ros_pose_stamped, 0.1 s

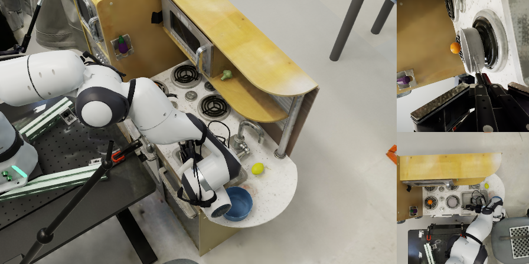R 518 -120 136, 12 95 -28, -23 -25 -94, 4. Camera 191 -794 1363, 28 46 -84, 86 -51 0
pose: {position: {x: 0.5176, y: -0.1204, z: 0.1355}, orientation: {x: -0.789, y: 0.129, z: 0.022, w: 0.600}}
gripper: {position: 0.0044}

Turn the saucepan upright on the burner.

pose: {position: {x: 0.5192, y: -0.1234, z: 0.1194}, orientation: {x: -0.797, y: 0.134, z: 0.020, w: 0.589}}
gripper: {position: 0.0000}
